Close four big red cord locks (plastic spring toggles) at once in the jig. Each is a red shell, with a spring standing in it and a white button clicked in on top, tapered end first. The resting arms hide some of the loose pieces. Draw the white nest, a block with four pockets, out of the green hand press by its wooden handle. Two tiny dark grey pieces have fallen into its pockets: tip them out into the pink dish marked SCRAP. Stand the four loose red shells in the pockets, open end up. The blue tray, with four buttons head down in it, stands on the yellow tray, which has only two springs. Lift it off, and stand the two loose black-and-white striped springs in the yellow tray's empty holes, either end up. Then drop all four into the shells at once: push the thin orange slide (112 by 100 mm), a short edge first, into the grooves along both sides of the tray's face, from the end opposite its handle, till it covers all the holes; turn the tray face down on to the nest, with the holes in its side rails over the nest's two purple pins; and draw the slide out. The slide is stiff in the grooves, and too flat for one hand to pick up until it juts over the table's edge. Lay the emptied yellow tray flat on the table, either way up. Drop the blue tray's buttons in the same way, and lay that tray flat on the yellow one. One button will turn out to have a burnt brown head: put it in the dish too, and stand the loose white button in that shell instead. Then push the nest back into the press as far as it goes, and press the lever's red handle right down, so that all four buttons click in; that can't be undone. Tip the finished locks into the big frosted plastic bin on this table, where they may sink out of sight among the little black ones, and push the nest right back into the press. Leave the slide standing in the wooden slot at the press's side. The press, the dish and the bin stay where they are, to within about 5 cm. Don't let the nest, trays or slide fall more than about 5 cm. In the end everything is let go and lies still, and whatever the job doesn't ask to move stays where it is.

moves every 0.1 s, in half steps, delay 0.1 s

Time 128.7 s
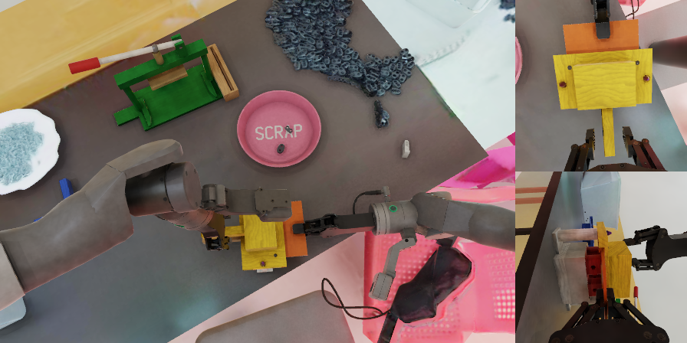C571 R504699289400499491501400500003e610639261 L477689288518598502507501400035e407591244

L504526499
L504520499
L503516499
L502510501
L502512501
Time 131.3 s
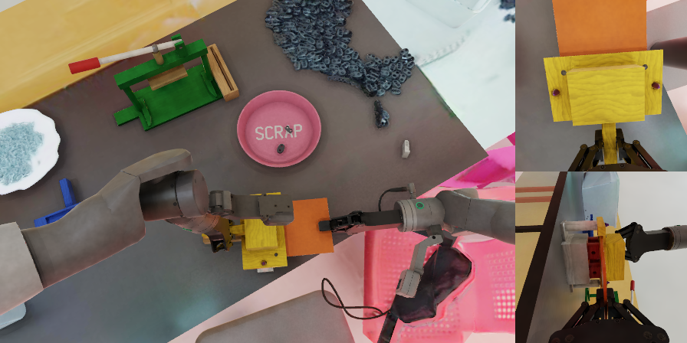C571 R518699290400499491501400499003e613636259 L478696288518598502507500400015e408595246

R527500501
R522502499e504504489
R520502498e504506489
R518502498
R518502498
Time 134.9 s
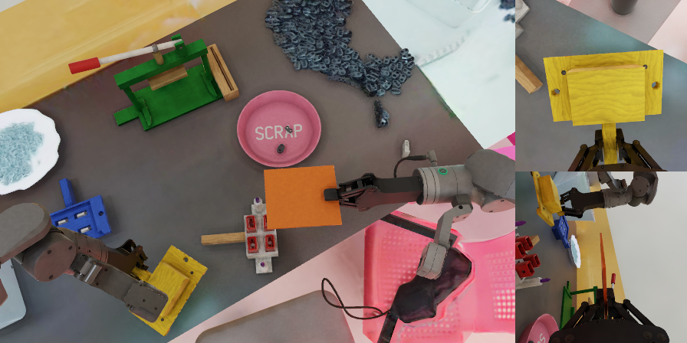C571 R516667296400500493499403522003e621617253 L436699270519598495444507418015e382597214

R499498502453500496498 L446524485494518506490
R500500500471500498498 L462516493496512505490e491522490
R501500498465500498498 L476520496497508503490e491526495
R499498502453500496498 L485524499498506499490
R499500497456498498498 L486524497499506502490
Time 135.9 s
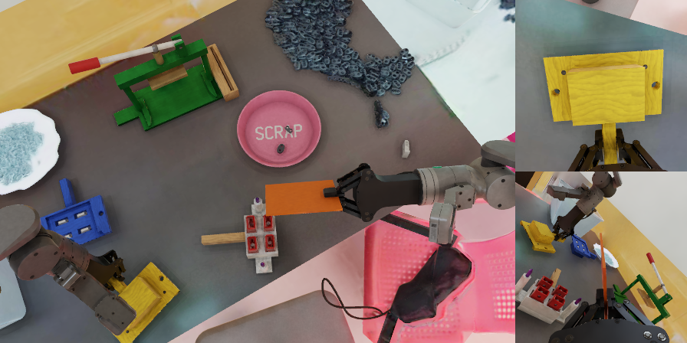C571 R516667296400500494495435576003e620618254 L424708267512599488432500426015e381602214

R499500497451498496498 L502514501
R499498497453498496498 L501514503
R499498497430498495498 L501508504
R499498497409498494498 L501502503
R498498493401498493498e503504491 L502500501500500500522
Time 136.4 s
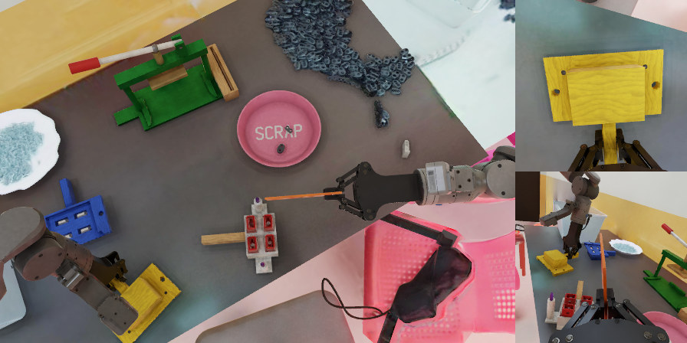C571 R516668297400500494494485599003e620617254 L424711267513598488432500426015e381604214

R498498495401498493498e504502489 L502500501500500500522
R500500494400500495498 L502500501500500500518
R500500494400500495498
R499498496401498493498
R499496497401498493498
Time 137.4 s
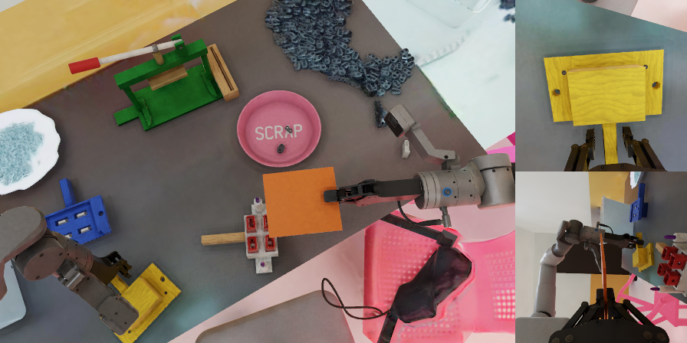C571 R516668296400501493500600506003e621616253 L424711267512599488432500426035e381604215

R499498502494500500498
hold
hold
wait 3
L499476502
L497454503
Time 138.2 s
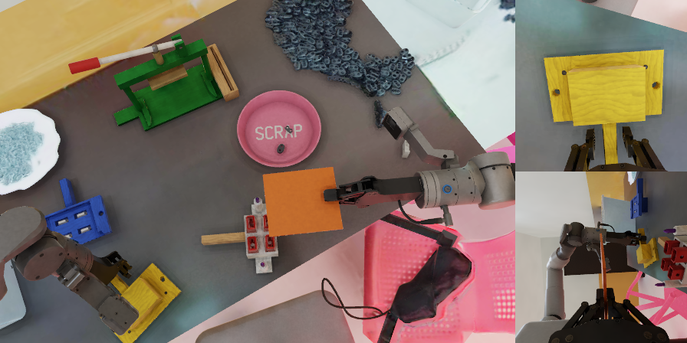C571 R516667296400500493500600500003e621617253 L424710267513598487433499426035e381604214

L483454532508506501500
L470466555512512502500
L468478555511510504500
L466482556511510504500
L462486561511514504500
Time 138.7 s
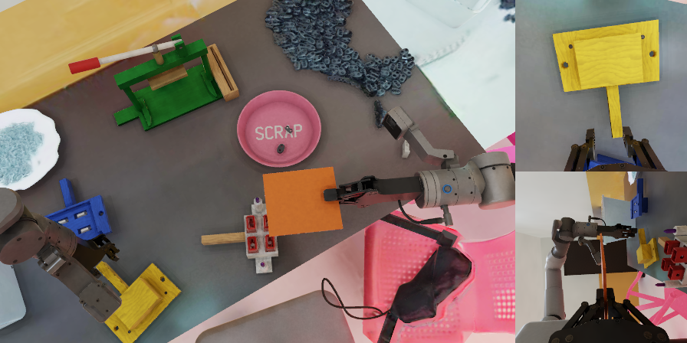C571 R516667296400500493500600500003e621617253 L419702277511599493427503432035e382601215

L457486568511516504500
L475490542506508502500
L472494539505510504500
L464496549507516505500
L454494560509518505500
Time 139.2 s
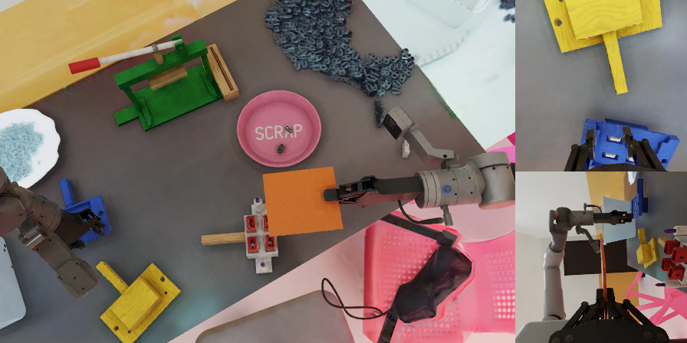C571 R516667296400500493500600500003e621617253 L411700290507600500418506443035e384601219

L470496536503510503500
L472500533501510504500
L468502538501516504500
L463502540502516505500
L470502532502512505500
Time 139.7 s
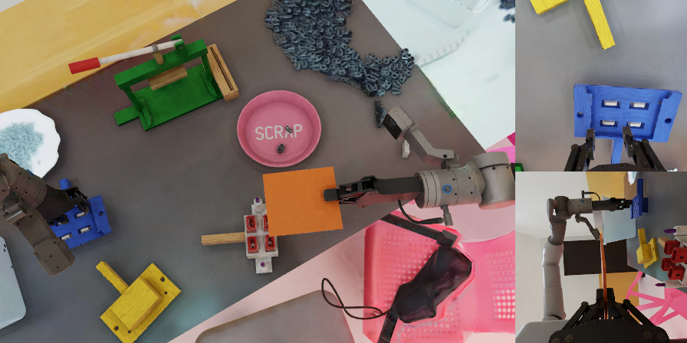C571 R516667296400500493500600500003e621617253 L403700300504600501411504454035e387602225

L477502524501508504500
L481502519499508502500
L482504515499506502500
L483504511499504504500
L486504510499506504500
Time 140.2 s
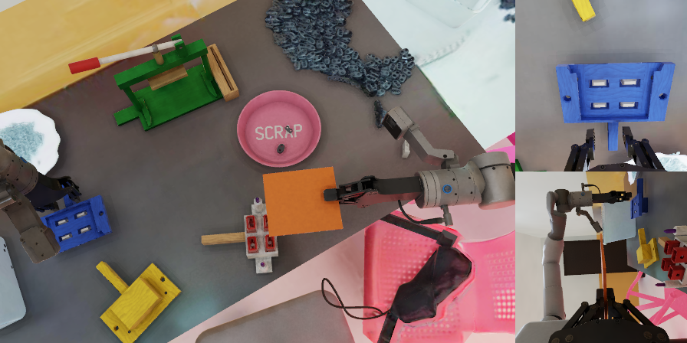C571 R516667296400500493500600500003e621617253 L398700304502600501408502460035e389604229

L488504511499506502500
L488504511499504502500
L489502509
L492500504
L496500501
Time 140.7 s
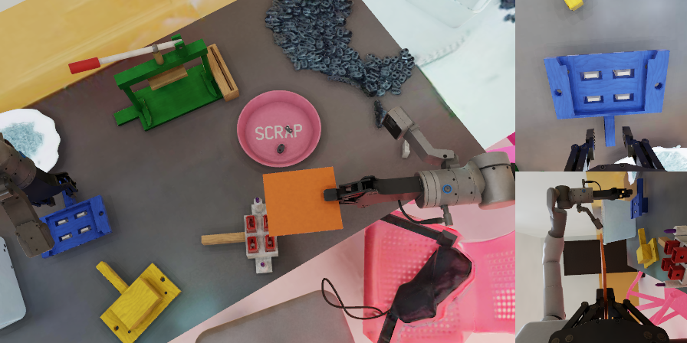C571 R516667296400500493500600500003e621617253 L396701306500600500407500463035e390605232

hold
hold
L496516501500502500500
L496532501
L499528497
L501522498
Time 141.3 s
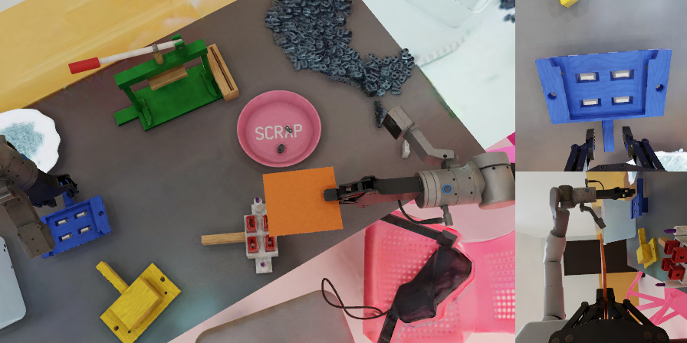C571 R516667296400500493500600500003e621617253 L395705306500600500407501464035e391607232

L499520502
L498522499
L498518499
L500514500
L500514500
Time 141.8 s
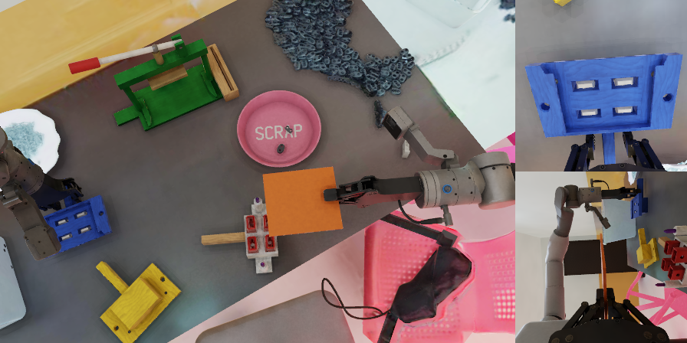C571 R516667296400500493500600500003e621617253 L395709306501600500407501464035e391609233

L500514500
L500514500e507496509
L499508502500500500465e506494508
L494502500499500502465
L496498501500500500477
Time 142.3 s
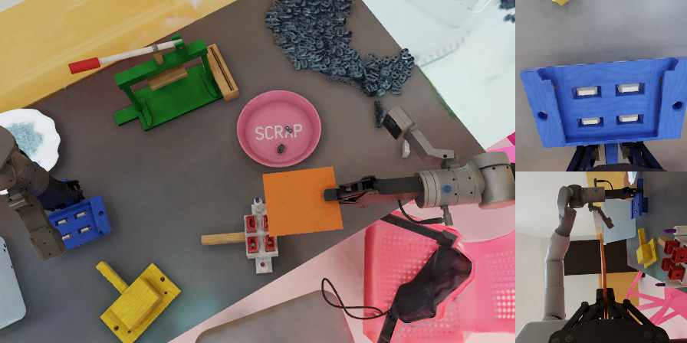C571 R516667296400500493500600500003e621617253 L396712306501600500407501464015e392610234

L497498501500500500486
L497498501500500500486
L498498499500500500486
L500500500
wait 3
R487502500500502500498 L500478500
R475504500 L500456500500498500490
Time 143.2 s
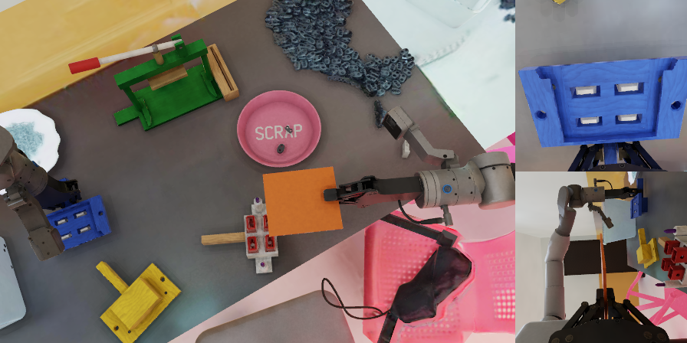C571 R515668297400500494500600500003e621617253 L396712306501600500407501464015e392609234

R468508495501502498498 L515448499502482501490
R466510495501504498498 L531456496501466503490
R479506495 L549462487499464502490
R493502495 L558462486499464502490
L537476492500480500490
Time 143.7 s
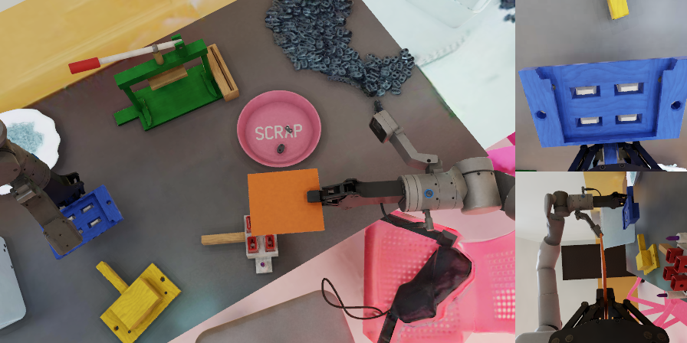C571 R509669296400501495501600500003e620619254 L403702305501600500418501443015e391602232

L539478492500482500490
L553476487500472500490
L555476489500478500490
L555476489500480500490
L563476488502476501490
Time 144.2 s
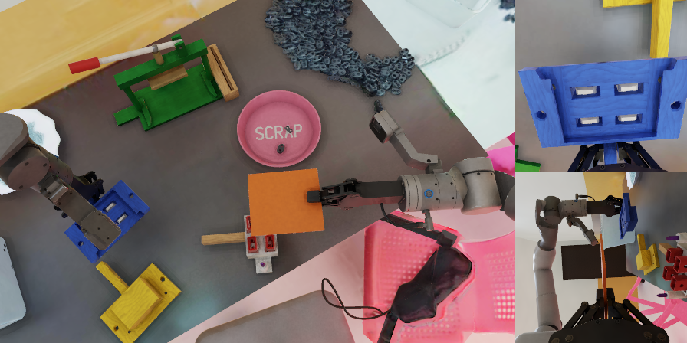C571 R509669296400501495501600500003e620619254 L415697302500600500433500426015e392598231

L565476489502478501490
L564476486500478500490e519466511
L566476487500474500490e524464515
L562476487499478502490
L564478486500478500490
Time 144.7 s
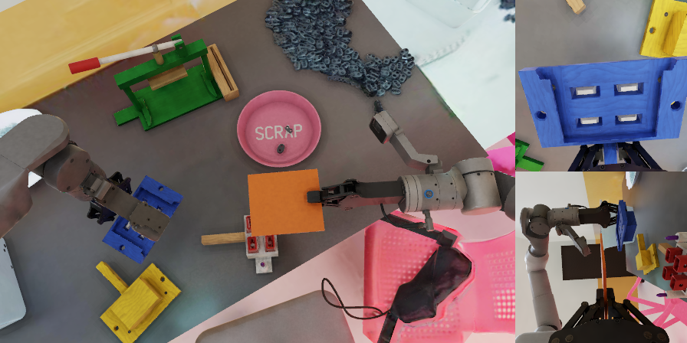C571 R509669296400501495501600500003e620619254 L432692298500600500454500411015e396592234

L570476486500474500490
L565478489500476500490
L565478489502476501490e530472517
L567476489502472501490e534472518
L554478491502478501490
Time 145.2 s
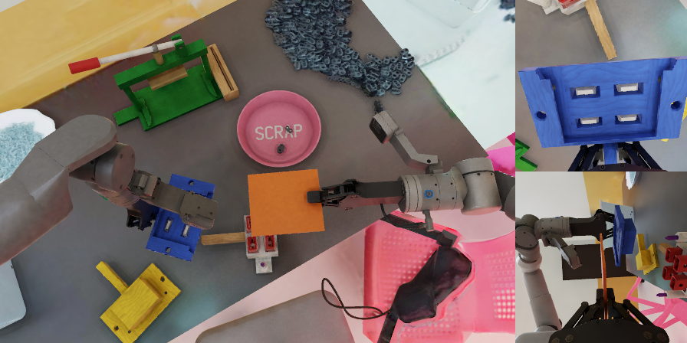C571 R509669296400501495501600500003e620619254 L449687295500600500478500403015e402588238

L547480493500480500490
L542480494500480500490
L540482495500484500490
L531486496500486500490
L522492497501492498490
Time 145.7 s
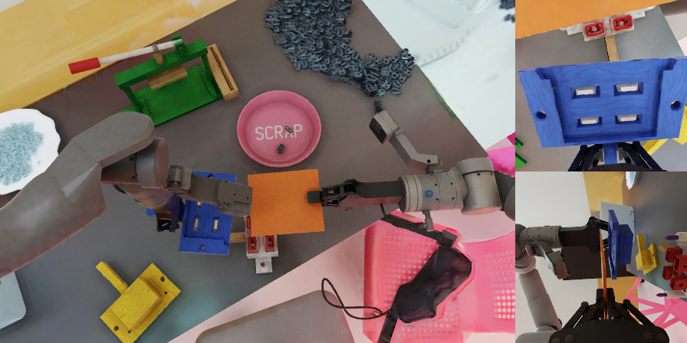C571 R509669296400501495501600500003e620619254 L458683293500600500493500400015e406586241

L518492498501492498490
L516492497500490500490e512488502
L516492497500490500490e515486505
L510490501502492501490
L510492501502492501490
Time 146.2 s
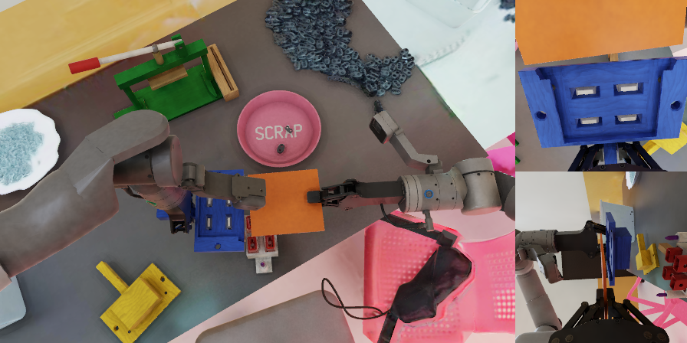C571 R509669296400501495501600500003e620619254 L462681293501600500503500400015e409585243

L513492500500492500490
L511492498500492500490
L506494500
L504498501
hold
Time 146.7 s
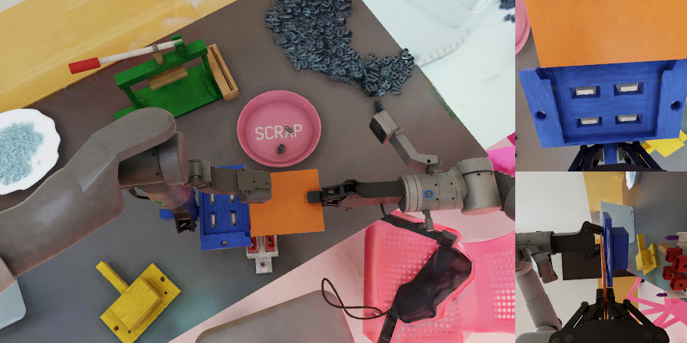C571 R509669296400501495501600500003e620619254 L464680293500600500508500400015e410585243

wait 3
R494506504499498502498
R490512509501498504498
R491516507
R494518504
R496516501
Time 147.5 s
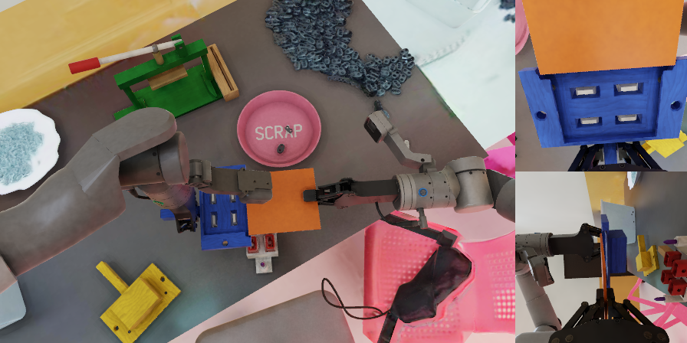C571 R508672297400499495499600500003e619622256 L464680293500600500508500400015e410585243

R497514501
R492508499
R485504499
R475502498
R465498496
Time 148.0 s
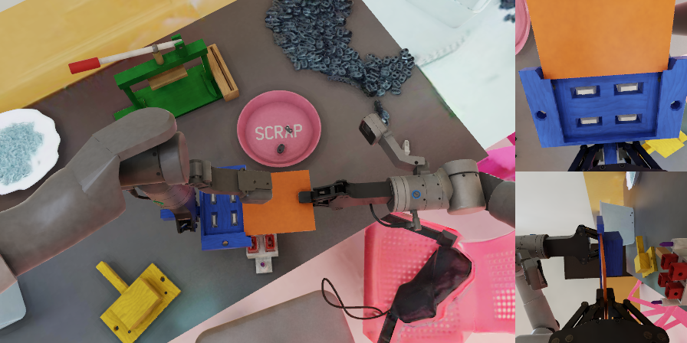C571 R505673297400499495499600500003e617625257 L464680293500600500508500400015e410585243

R457496496
R457498496
R469498498
R473498499
R475498500
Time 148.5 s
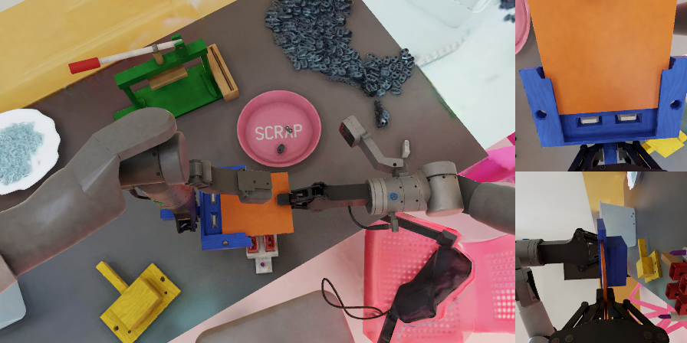C571 R496673296400500495500600500003e616628259 L464680293500600500508500400015e410585243

R477498498
R482498498
R484498499
R484498499
R484498499
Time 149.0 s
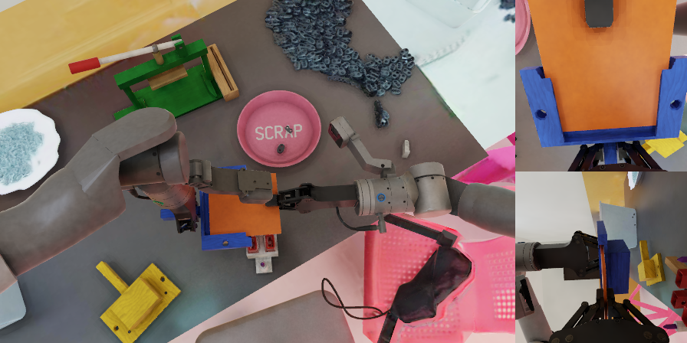C571 R492673296400500495500600500003e614630261 L464680293500600500508500400015e410585243

R484498499
R489498501
R494498500e499512496
R496498501e500510494
hold
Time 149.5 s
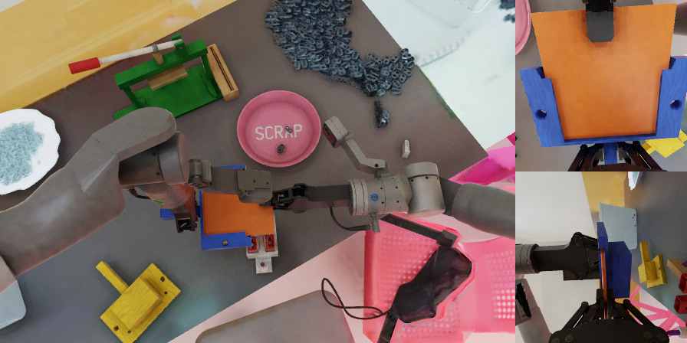C571 R490673296400500495500600500003e614632261 L464680293500600500508500400015e410585243

hold
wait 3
L501500498498502499521
L501500498498502499521
L500500500500500500518
L497500501502498501505
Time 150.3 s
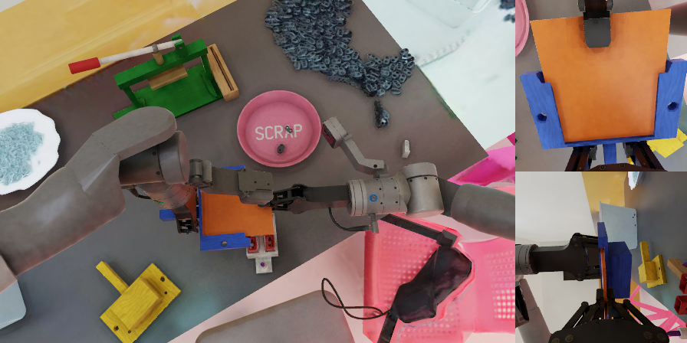C571 R490673296400500495500600500003e613633260 L465679293501600500506500400034e410585243

L496502501
L496502499
L496504499
L494480500499500497500
L492456504498502493500
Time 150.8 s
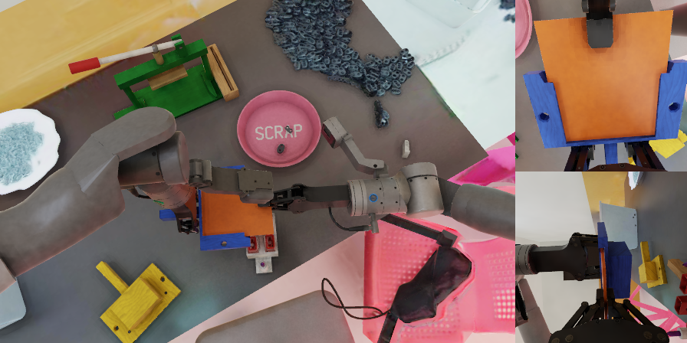C571 R490673296400500495500600500003e613633261 L465679293502600500507500400035e409584242

L488436511502502488500
L487430514503500484500
L487440512503500486500
R502500501516500501498 L487446512502500488500
R502500501534500501498 L486448510501502485500e488476473
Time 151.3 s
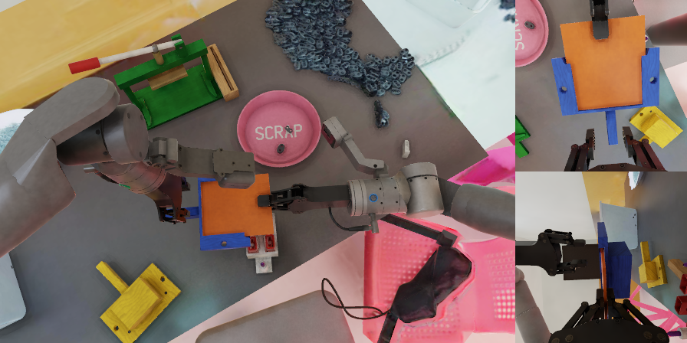C571 R490673296400499494499600505003e613633260 L463663294514599500504500400035e405579236

R499500502556500503498 L489468509501500492500e498476480
R500500500575500505498 L487490506
R500498500587500507498 L494502500
R500500500595502506498 L495502502
R500500500599502507498e500516487 L496504501
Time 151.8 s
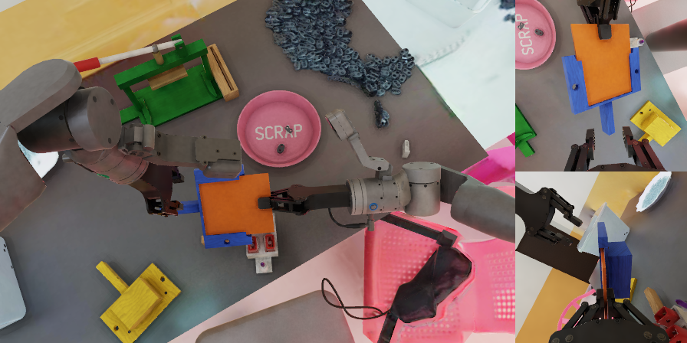C571 R490673296400500494496572569003e613634260 L463658295518598501503500400035e404576233

R500500500597500506498e501520485 L496504501e510484495
R501500503597502508498 L496504501e510480495
R501500504597502508498 L491502501
R499500502597502506498 L493502502
R501498504597502506498 L494502500
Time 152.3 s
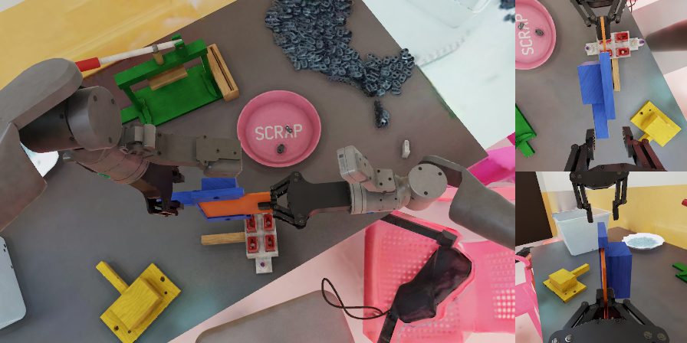C571 R490673295400501494494487599003e613637258 L463658295518598501503500400035e406574232

R501496503597502508498 L494504500
R501496504599502509498e498524482 L494504500e508486494
R501496503597500508498e498532476 L496504501e510484495
R502496505599502509498 L493502502
R501496503594502509498 L494502500
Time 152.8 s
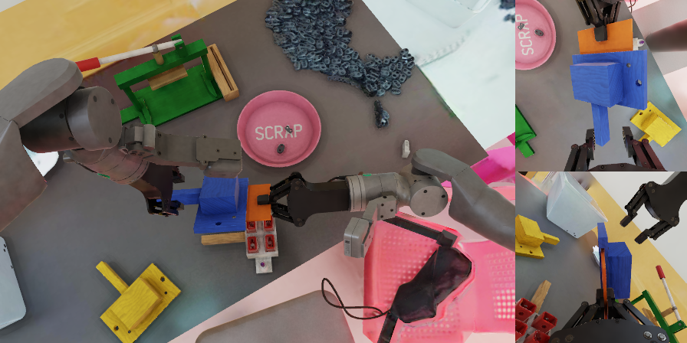C571 R490673296400502494495415552003e613641255 L463659295518598501503500400035e407572232

R500494500592500511498 L494502500
R500492500571500510498 L494502500
R500492500551500507498 L494502500
R513512492524500504498 L508520494e508494503
R526528486e503510480 L524538487e509500510
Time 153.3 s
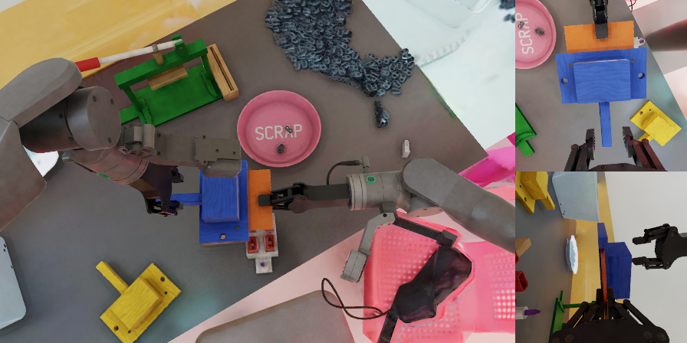C571 R491673295400500494501400499003e613645251 L463659295519598501504500400035e407572232

R538550483497498501498e503510478 L534552476499498502500
R538550483 L536554475
R532542488 L531544477
R525534488 L526536481
R523528489497498501498 L522532484498498499500
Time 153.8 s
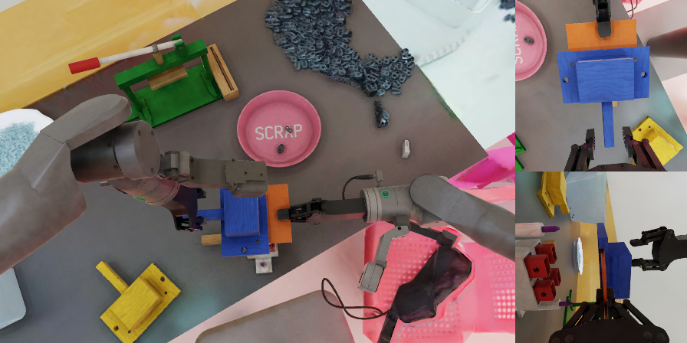C571 R499684292400499493501400499003e613646248 L471670291518598502506501400035e409575236

R520526490 L522528484
R515520493 L517524487
R513516494 L514520490
R510514495 L511516491
R508510496 L509512493
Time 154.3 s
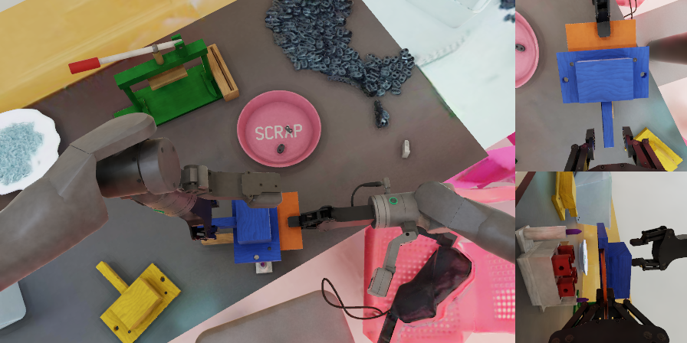C571 R502689290400499492501400500003e614646247 L475675289518598502506500400035e410577238

R506508494 L507512492
R508508494 L509514493499498502500
R510510495500498500498 L509514493
R508508496 L508512494e497516508
L504506495e494514504
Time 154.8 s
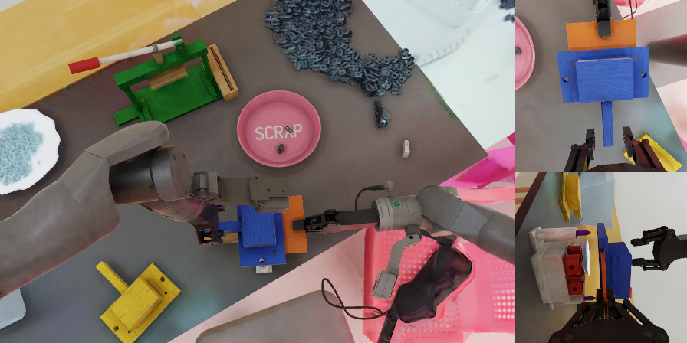C571 R504692289400500491500400500003e614647246 L476677288517599502507501400035e410579240

L501504496
hold
hold
hold
hold
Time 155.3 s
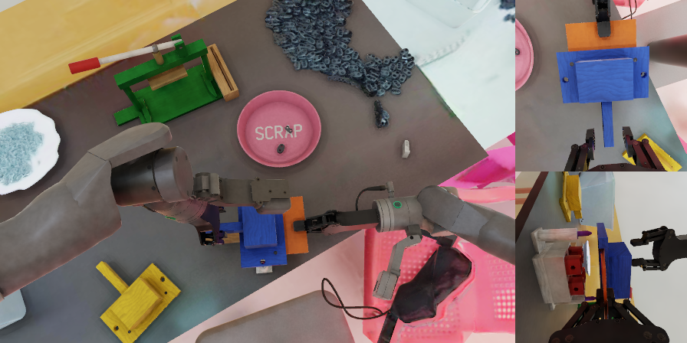C571 R504692289400500491500400500003e613647246 L476678288517598502507500400035e410580240

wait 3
R498510499
R497520497
R497526497 L503520499501500498500
R498526499 L503540499501502496500
R499524502 L504552495
R499520502 L503550497
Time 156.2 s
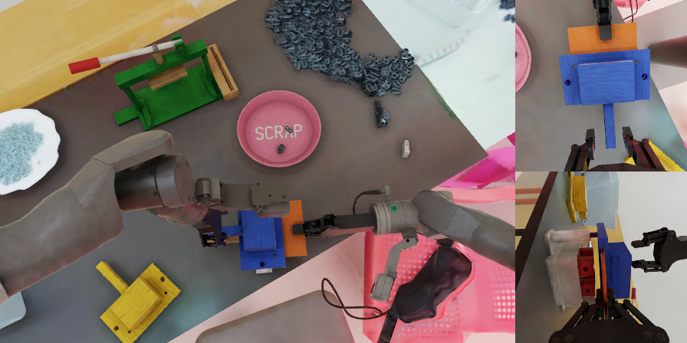C571 R504697288400499491501400500003e611650246 L477684288519598502507501400035e409583242

R499512502 L503536497
R500504500 L503530499
L502526501
L502526501
L501520503e495522507
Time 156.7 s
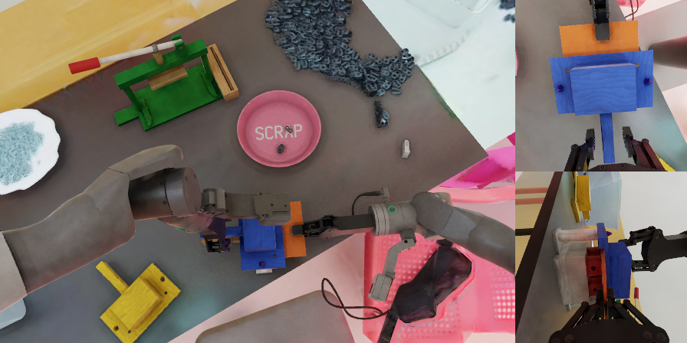C571 R504699289400499491501400500003e610651246 L477692287519598502506500400035e409588244

L499518502e496520505
L502510501
L501510503
L501512503
L502516501
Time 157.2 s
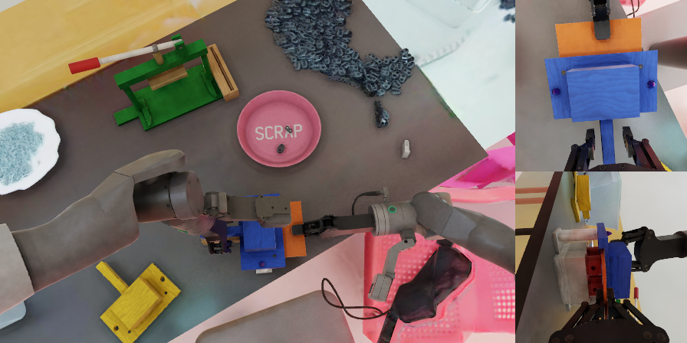C571 R504699289400499491501400500003e610651246 L478695287519598502506500400035e409591245

L501510503
L499504502500498500464
L499500504500498500464
L499500502500500500476
L502500501500500500486
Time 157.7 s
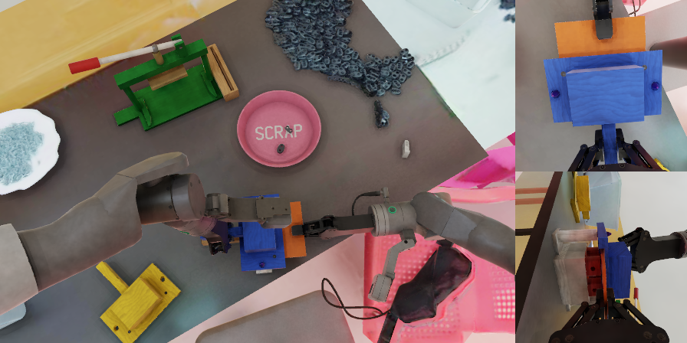C571 R504699288400499491501400500003e611651246 L478696287519598502507501400015e409592246

L502500501500500500486
L500500500500500500486
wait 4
R520500503
R541500504
R557502505
R557502505
R537502504
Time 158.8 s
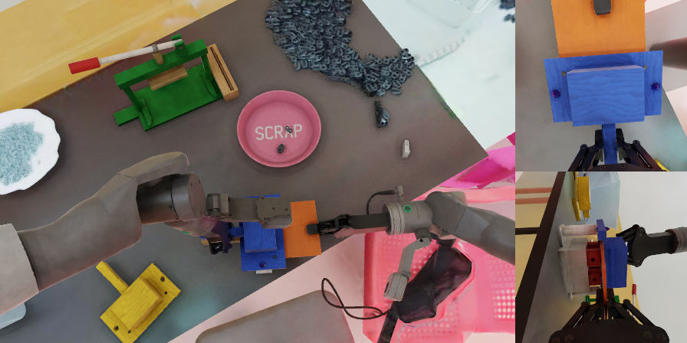C571 R513699289400499491501400500003e613648246 L478696287519598502507501400015e409592246

R530500504
R533500503
R533500503
R525500502
R521502501
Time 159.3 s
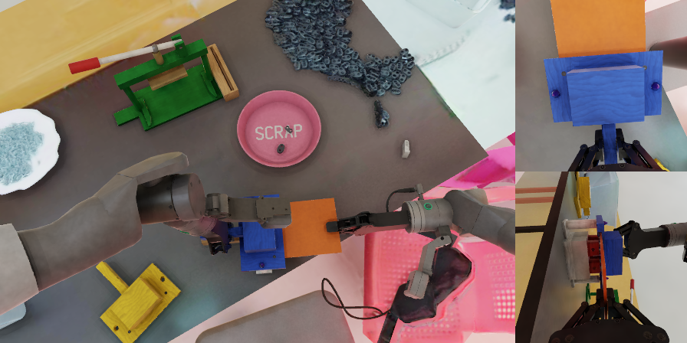C571 R520699290400499491501400500003e615644246 L478696287519598502507501400015e409592246

R517502500
R515502499
R515500499
R516502497
R513504498
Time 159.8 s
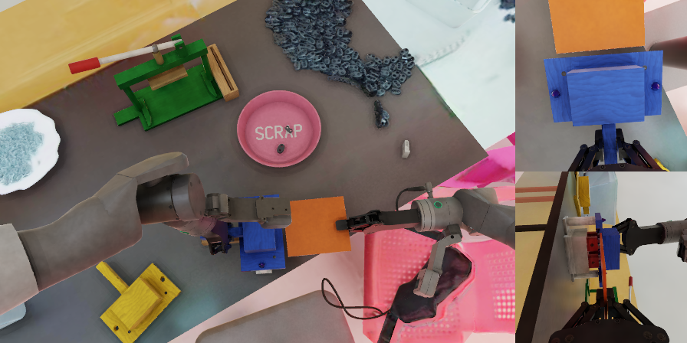C571 R524698290400499491501400500003e615643246 L478696287519598502507500400015e409592246

R507504498e498508495
R503504497
hold
hold
hold
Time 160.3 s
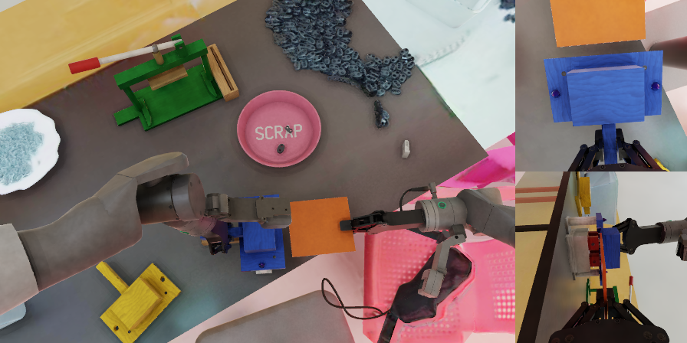C571 R525699290400499491501400500003e616643245 L478696287519598502507500400015e409592245

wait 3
R505490504495502502498 L500488500
R509480510490506505498 L500476500
R503474522480514510498 L502462501
R492476529472518514498 L501454503
R481476536469520515498 L488456498502512501490
R476476545471522515498 L475464493502522501490
